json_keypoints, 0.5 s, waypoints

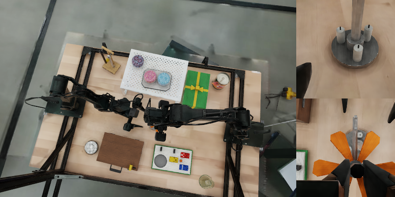R -43 -27 183, -2 26 -97, 100 4 -1, 11. L -15 52 50, -14 -84 -53, -99 16 0, 79. Camera -198 -5 1147, 27 4 -96, 16 -99 0
{"right": {"points": [-40.7, -57.5, 298.6, -58.2, -27.3, 182.8, -27.4, -25.9, 182.6]}, "left": {"points": [1.6, 152.4, 113.7, -64.0, 60.1, 50.2, 34.0, 43.9, 50.2]}}

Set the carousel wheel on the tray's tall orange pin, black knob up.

{"right": {"points": [-91.5, -115.9, 282.1, -102.9, -77.6, 168.5, -82.9, -77.4, 168.3]}, "left": {"points": [1.6, 152.4, 113.7, -63.9, 60.1, 50.2, 33.9, 43.9, 50.2]}}
